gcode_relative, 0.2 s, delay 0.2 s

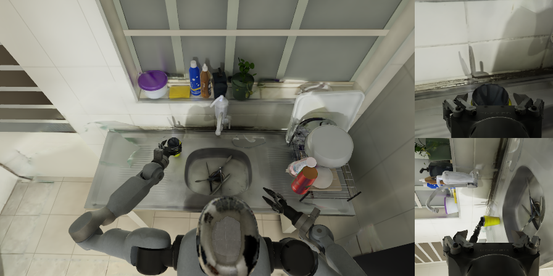R 303 -205 193, 69 70 -17, -12 -12 -98, 85. L 623 269 125, 88 -19 -44, -20 -98 0, 89. Camera -101 30 1287, 54 3 -84, 3 -100 -2

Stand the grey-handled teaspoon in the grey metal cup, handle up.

T1 G91 G1 X0.0 Y0.0 Z0.0 A0.0 B0.0 C0.0 S86.1
T2 G91 G1 X-44.2 Y8.1 Z15.3 A2.6 B3.1 C-2.7 S90.2
